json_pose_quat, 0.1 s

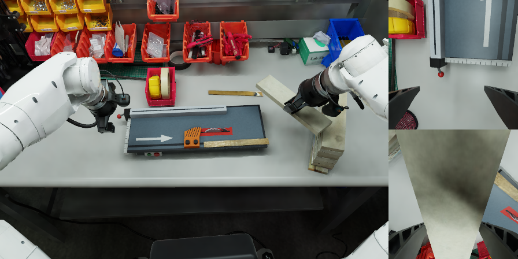R 550 -297 172, 39 24 -89, -58 81 -4, 61. L 563 250 151, 35 -2 -94, -94 3 -35, 81. Camera -19 0 874, 57 0 -82, -5 -100 -4
{"right": {"position": [0.550, -0.297, 0.172], "rotation": [0.228, -0.301, 0.924, 0.055], "gripper": 0.061}, "left": {"position": [0.563, 0.250, 0.151], "rotation": [0.123, -0.684, 0.707, -0.131], "gripper": 0.081}}

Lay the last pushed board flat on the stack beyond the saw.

{"right": {"position": [0.543, -0.318, 0.173], "rotation": [0.234, -0.226, 0.945, 0.045], "gripper": 0.021}, "left": {"position": [0.564, 0.250, 0.152]}}
